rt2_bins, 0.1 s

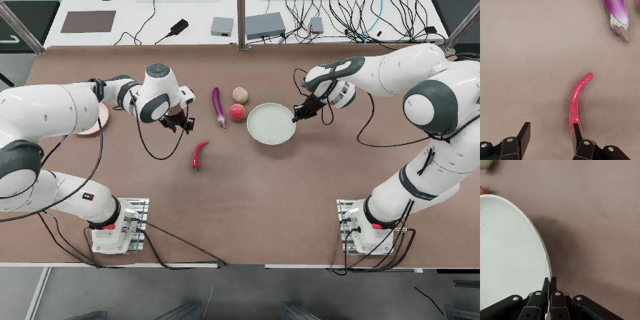R 422 -250 95, -8 47 -88, 11 -87 -47, 5. L 320 248 183, 1 2 -100, -14 -99 -2, 53. Camera -228 -14 1127, 40 2 -92, 0 -100 -2

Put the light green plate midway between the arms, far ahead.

0 127 132 126 128 128 128 255 126 126 123 128 127 127 105
